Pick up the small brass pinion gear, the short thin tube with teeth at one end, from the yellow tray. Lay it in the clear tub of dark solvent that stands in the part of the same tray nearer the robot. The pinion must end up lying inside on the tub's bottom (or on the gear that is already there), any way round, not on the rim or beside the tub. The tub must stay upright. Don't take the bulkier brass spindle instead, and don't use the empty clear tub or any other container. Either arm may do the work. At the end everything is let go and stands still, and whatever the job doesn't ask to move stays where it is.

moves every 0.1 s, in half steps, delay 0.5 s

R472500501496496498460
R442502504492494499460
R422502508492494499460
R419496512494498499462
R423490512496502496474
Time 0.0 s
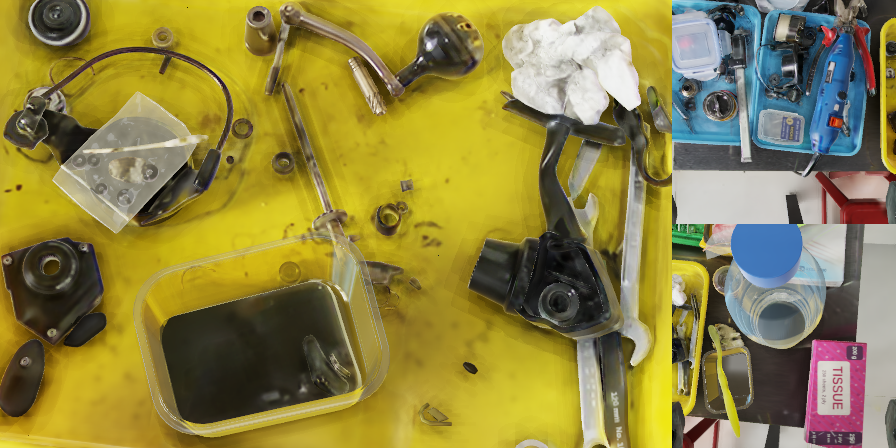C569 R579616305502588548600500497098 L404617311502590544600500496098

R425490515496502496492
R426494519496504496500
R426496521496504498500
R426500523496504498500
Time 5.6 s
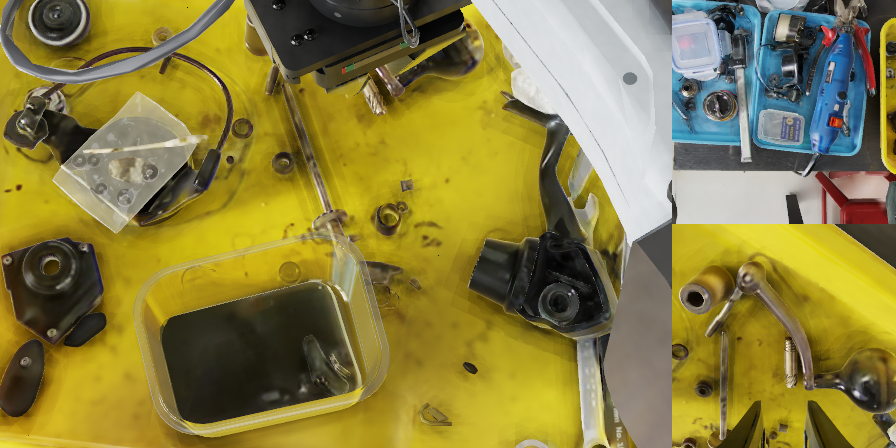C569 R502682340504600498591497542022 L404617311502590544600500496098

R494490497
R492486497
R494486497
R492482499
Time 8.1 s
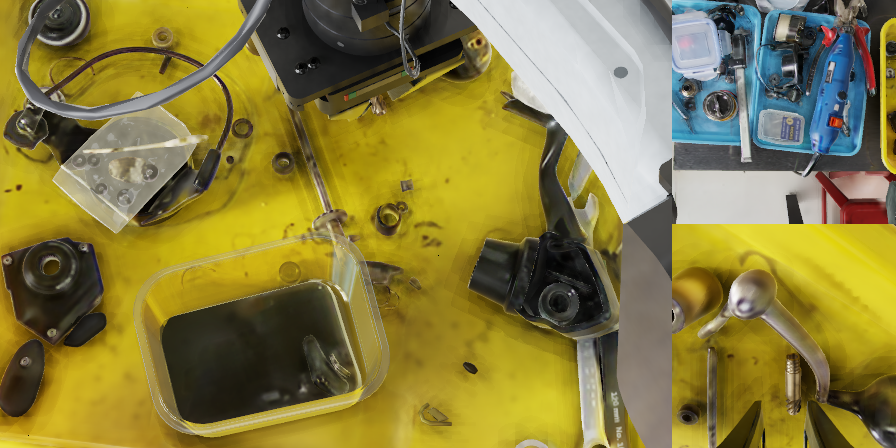C569 R502687340503600499591498542022 L404617311502590544600500496098

R500514496
R499514494
R499512494
R499512494
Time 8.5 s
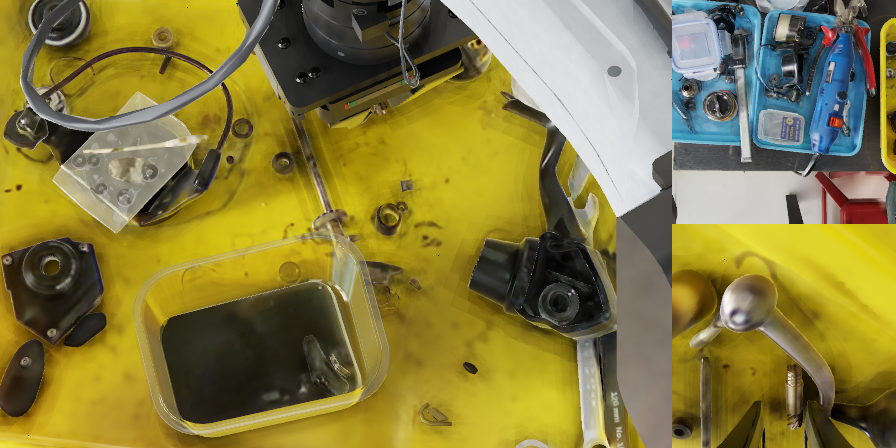C569 R502689340503600499591498542022 L404617311502590544600500496098

R499510494
R500510496
R500510496
R500510496
R500508496
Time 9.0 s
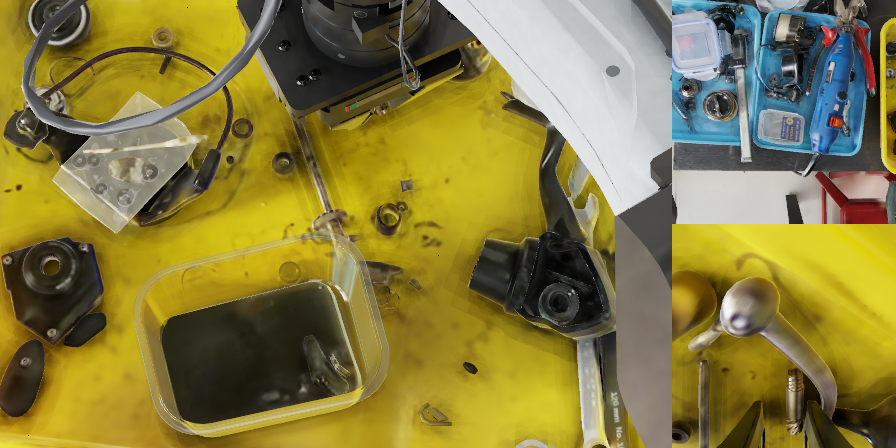C569 R502690340503600499590498543022 L404617311502590544600500496098

R500508496
R500508496
R500508496
R500508496
R500508496498500500478
R500508496498500500478
R504504498498500498493
R504502498498500498493
R504502498498500498493
R504474498
R504446496
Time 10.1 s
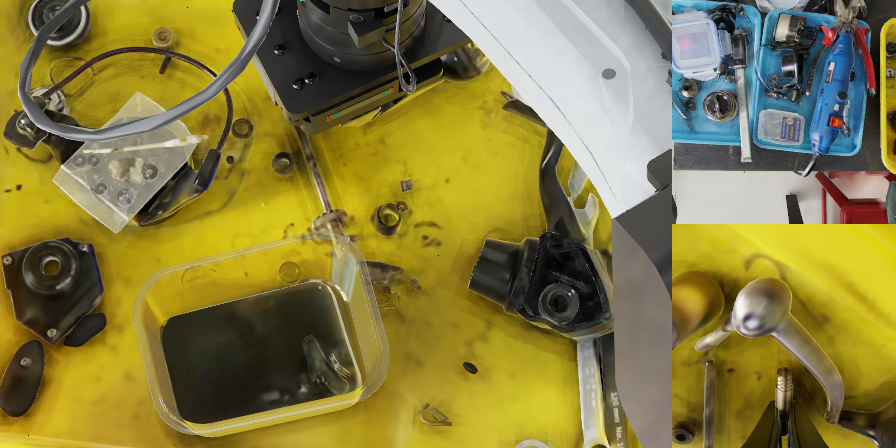C569 R502690339503600499590498544007 L404617311502590544600500496098

R491412487
R478390482509502505493
R470408459509502505493
R463418447511504507493
R468432439511506507493
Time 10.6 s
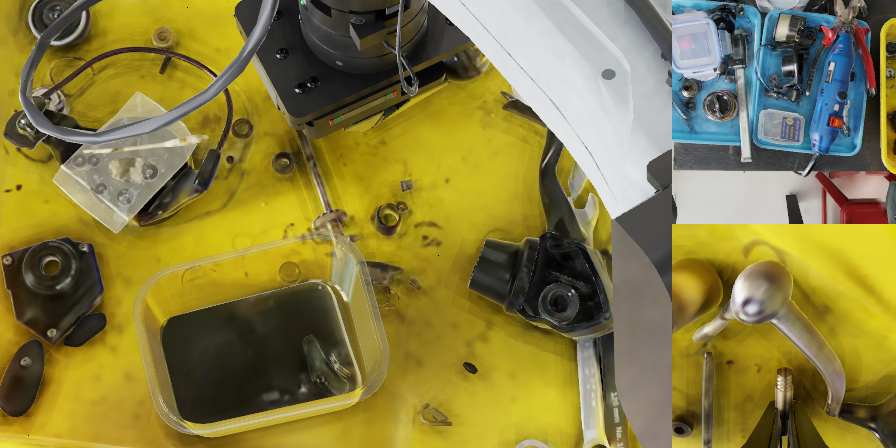C569 R503688337505600496590497544007 L404617311502590544600500496098

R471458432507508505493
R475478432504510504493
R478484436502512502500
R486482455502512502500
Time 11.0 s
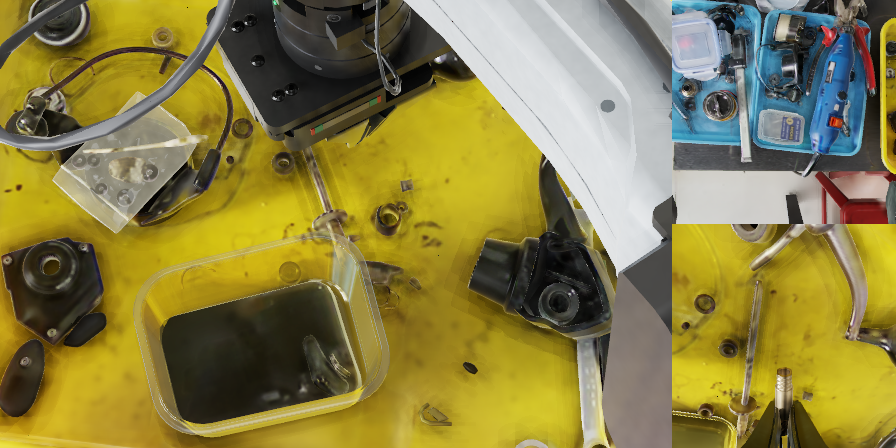C569 R499677330506600495588497547007 L404617311502590544600500496098

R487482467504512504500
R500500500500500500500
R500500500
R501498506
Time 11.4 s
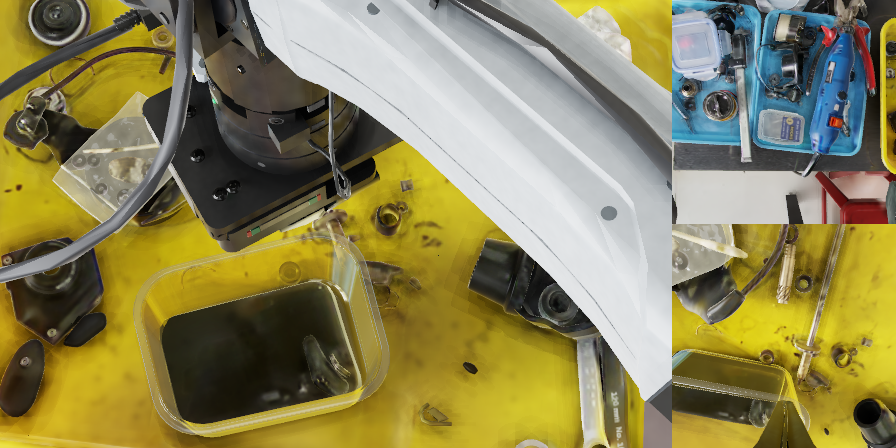C569 R493675317506600497587497548000 L404617311502590544600500496098

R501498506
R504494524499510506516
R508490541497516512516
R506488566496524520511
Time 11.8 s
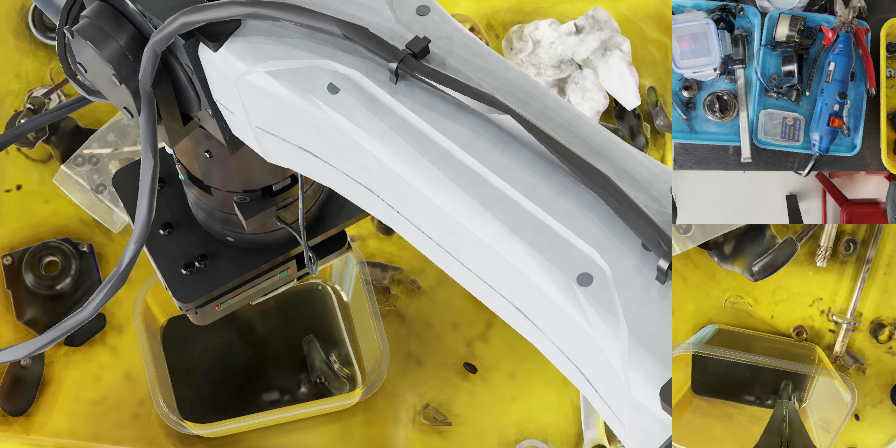C569 R492676313506600497587496548000 L404617311502590544600500496098

R507488588495532527500
R507498570494526521500
R499524550490526519500
R488536541490526519500
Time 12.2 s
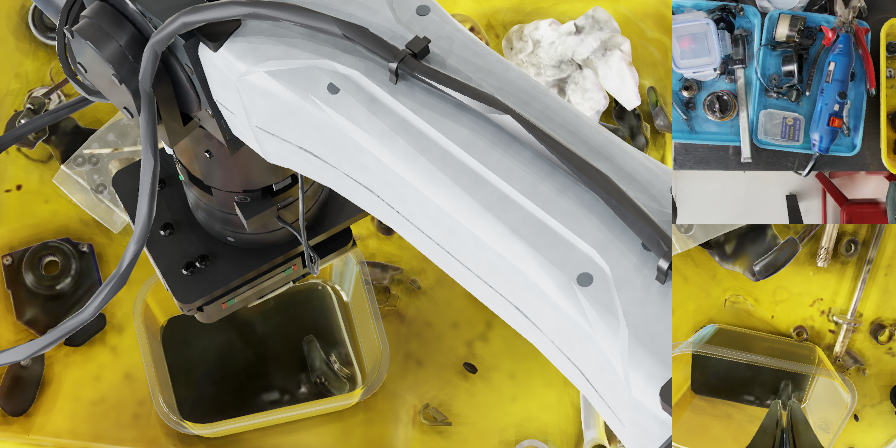C569 R492676313505600496588497548015 L404617311502590544600500496098

R482540540490526519500
R491540531490526517500
R494536525491524515500
R501534512491522511500
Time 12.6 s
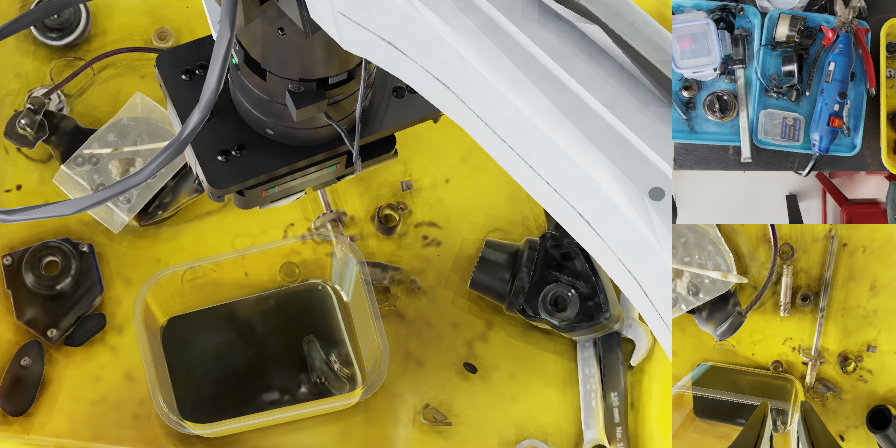C569 R494674324494600496592507537015 L404617311502590544600500496098

R504532504489520507500
R507526505489518507500
R507522509491518507500
R509522509493518507500
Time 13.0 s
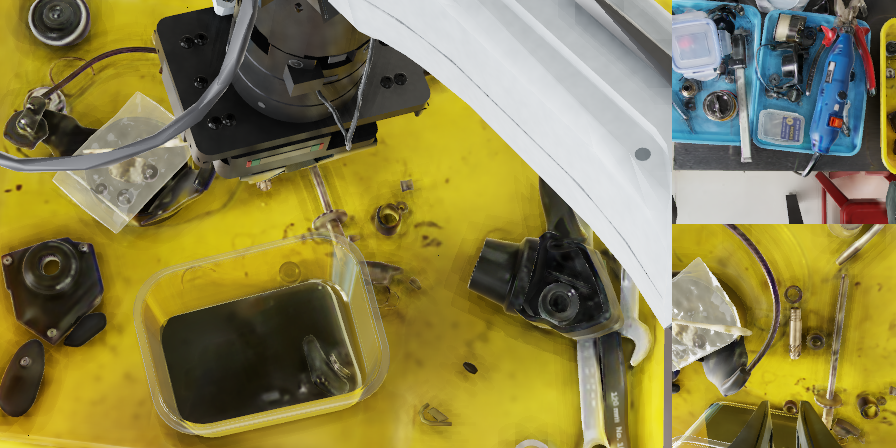C569 R490679328483599497594517530015 L404617311502590544600500496098

R509522509493516507500
R511512509492514505500
R509502511494512505500
R509500511496512504500
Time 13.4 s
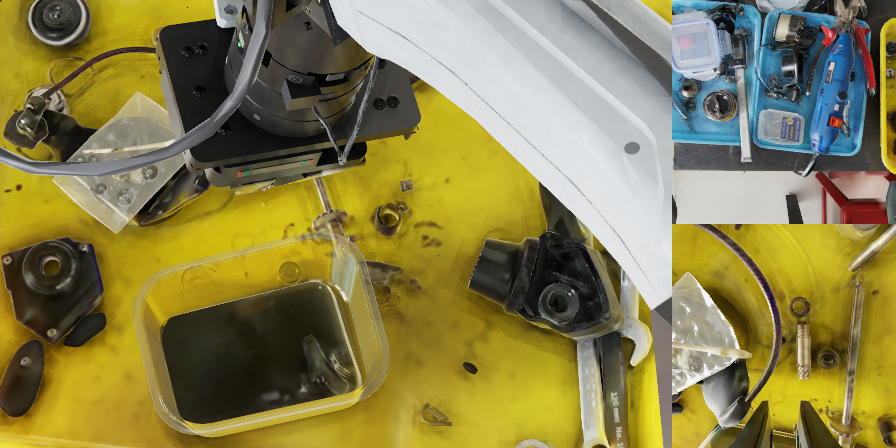C569 R489683327480598495595521525015 L404617311502590544600500496098

R511500511496510502500
R511500511496510502500
R511496513496510502500
R509496511498508502500
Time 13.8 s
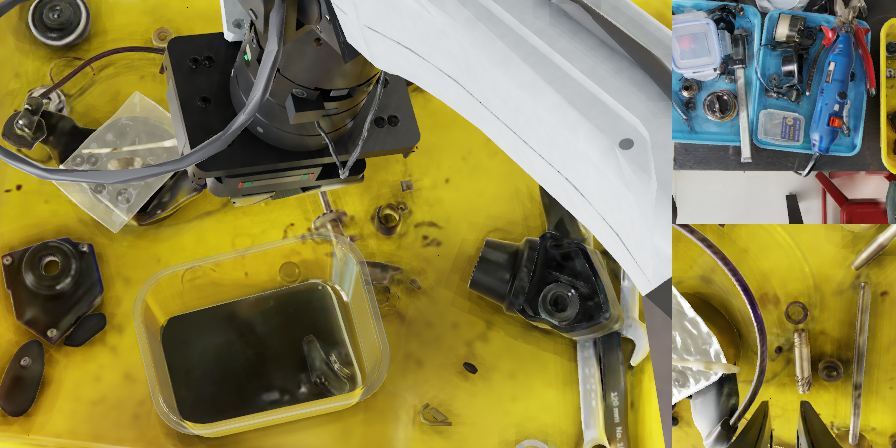C569 R489686327478597494595523522015 L404617311502590544600500496098

R503496508
R498496504
R498498502
R498496504
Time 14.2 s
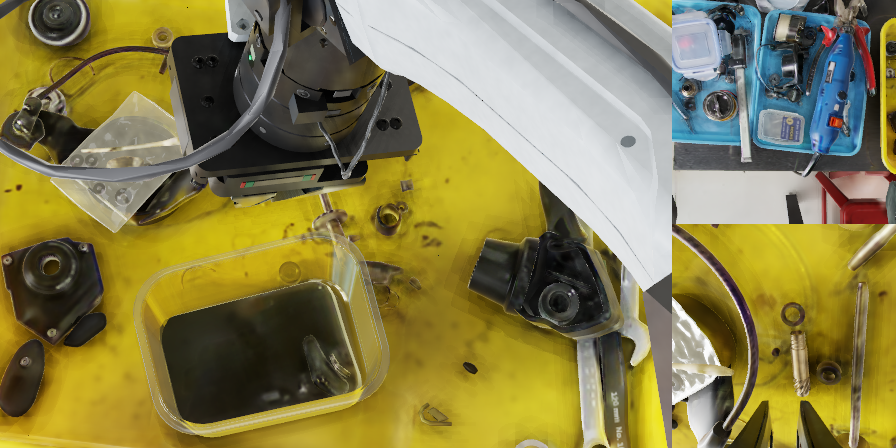C569 R490686328477597493595524519015 L404617311502590544600500496098

R498498502
R498498504
R498498502
R498498502
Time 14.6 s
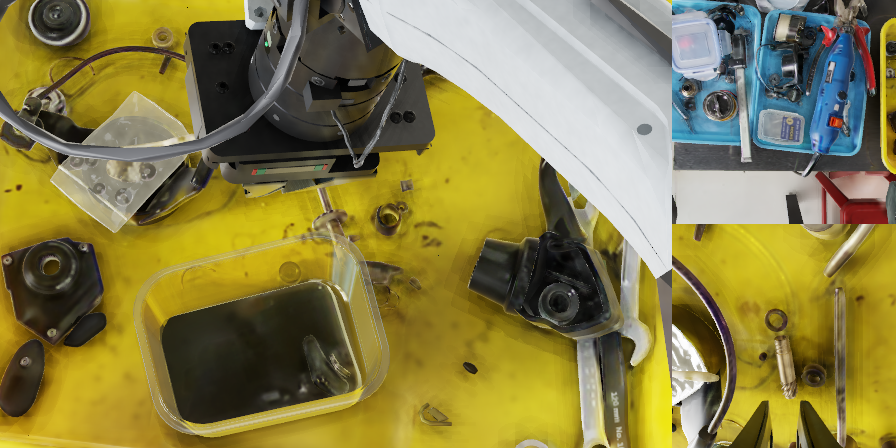C569 R490686328477597493596524517015 L404617311502590544600500496098

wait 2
R500506502
R500512502
R502518504
R502522504
R504524502
R506528497
R508528495
R507528493496500496500
R509528491496500496500
R509528491494500497500
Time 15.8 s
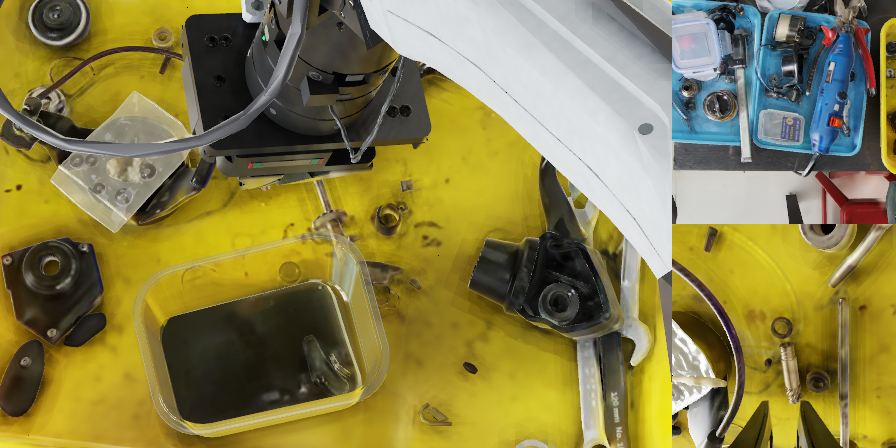C569 R490686329475597495595525517015 L404617311502590544600500496098

R509528491494498497500
R509528491493498495500
R509528489493498495500
R507522489496498496500
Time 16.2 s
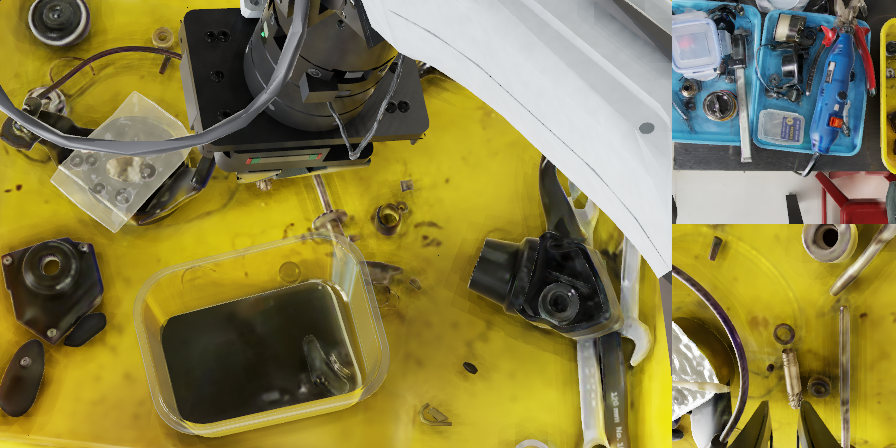C569 R489686330475597496595526518015 L404617311502590544600500496098

R505512493
R504506496
R504506496
R504506496
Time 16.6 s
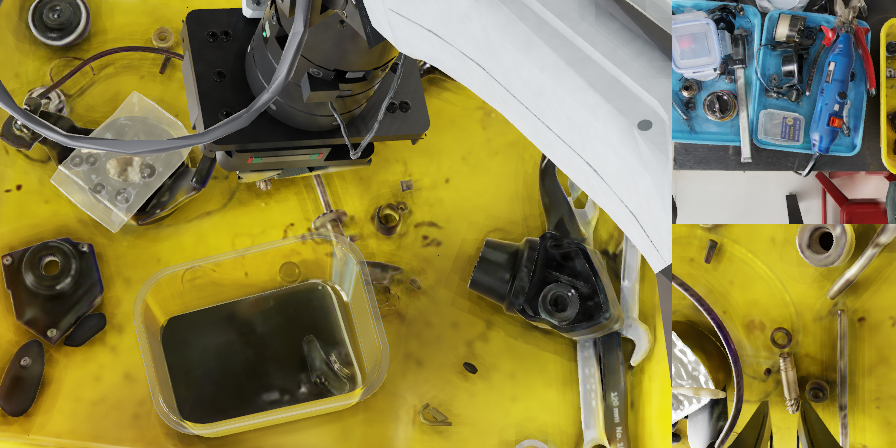C569 R490688330476597495595525517015 L404617311502590544600500496098

R504500496
R503494494
R503494494
R504496496
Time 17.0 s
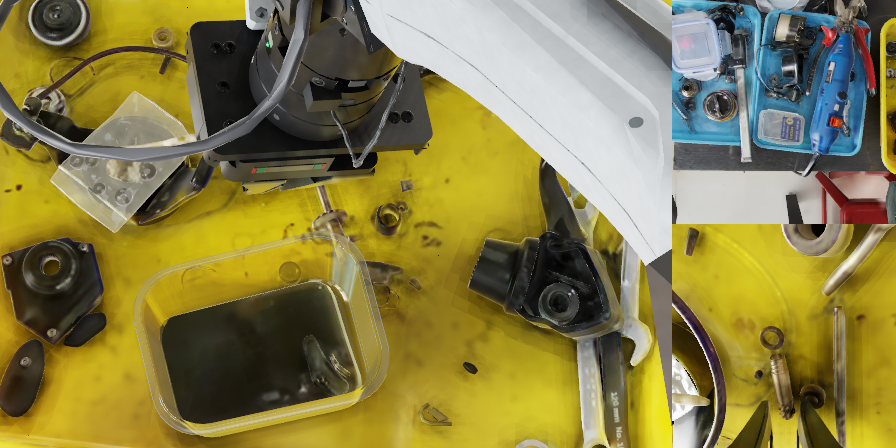C569 R490688329476597494595525517015 L404617311502590544600500496098

R502496496500500498495
R504496496500500498495
R502494496
R502494498
R502494498
R500494498
R500500498
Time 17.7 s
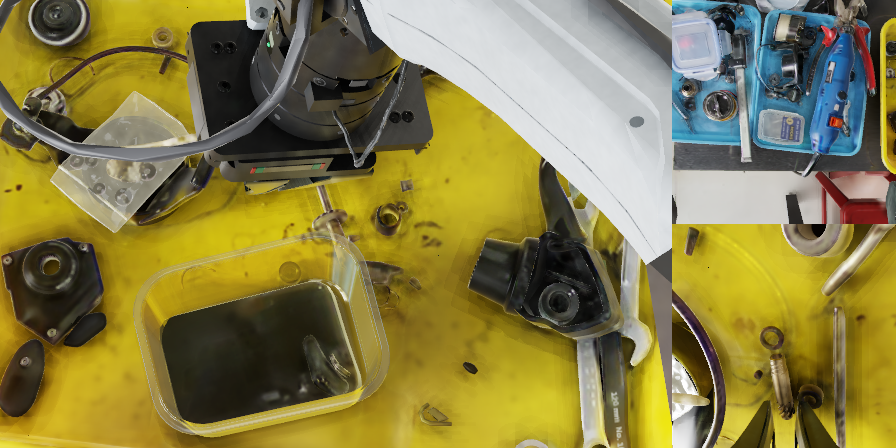C569 R490688329476597494595525517011 L404617311502590544600500496098

R500506496
R500506496
R502506496
R502506496
R500506496
R500506496
R500506496
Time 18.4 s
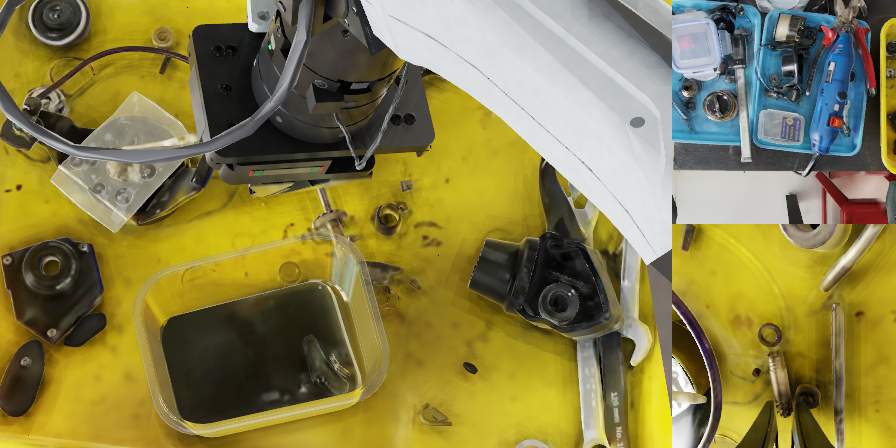C569 R490688329476597493595525517011 L404617311502590544600500496098

R502506496
R500506498
R500506498
R500492498
R500480500
R498480502
R495480509
R489480513509496489500
R489480515512492477500
R485490528514494483500
R478502526515494492500
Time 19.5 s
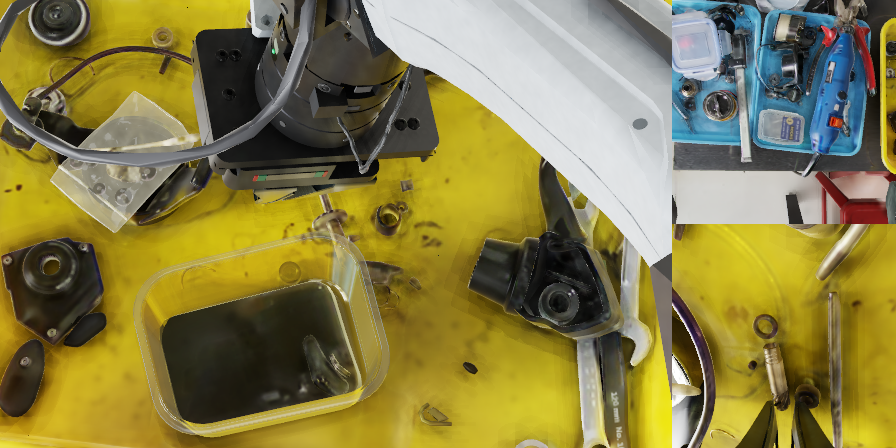C569 R491688328477597491596524517011 L404617311502590544600500496098

R484508520510496497500
R488508517508498499500
R485504514508498501500
R483500514506498503500
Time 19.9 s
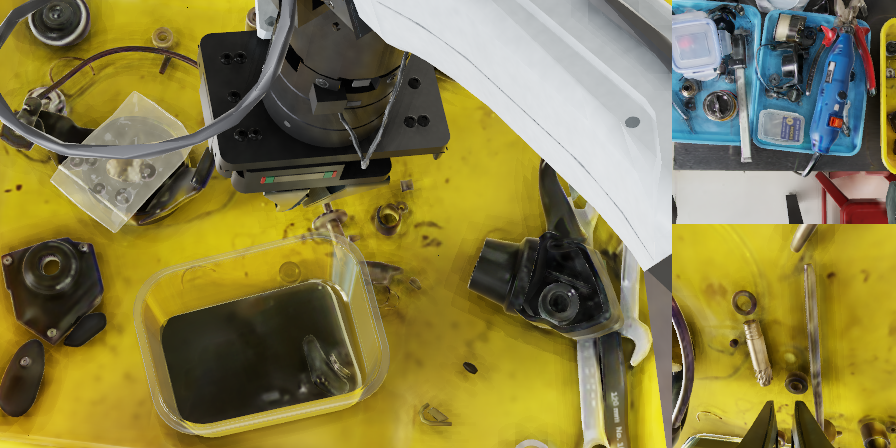C569 R492687328486599491597515518011 L404617311502590544600500496098

R488500503506498499500
R493500493506498497500
R496500484505500493500
R500500476505502491500
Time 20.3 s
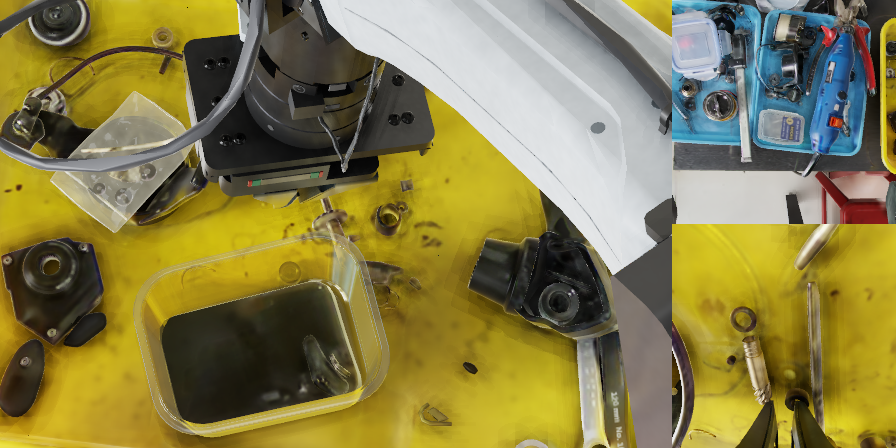C569 R493688328489599493597512519011 L404617311502590544600500496098

R498500480505502491500
R497498488504504496500
R493498495
R494488499502504498500
